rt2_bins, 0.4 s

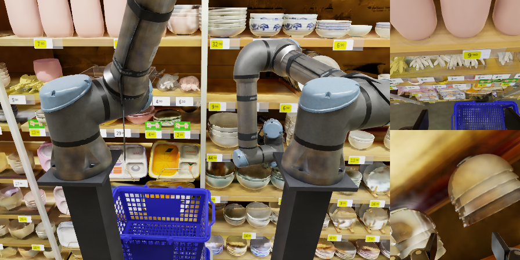R 643 -372 -157, 91 -24 -35, 38 80 45, 66. L 371 363 440, 49 2 -87, -2 -100 -3, 88. Camera -575 -18 399, 90 3 -44, 3 -100 0

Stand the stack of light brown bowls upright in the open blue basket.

0 144 128 126 131 128 132 62 128 128 128 128 128 128 0
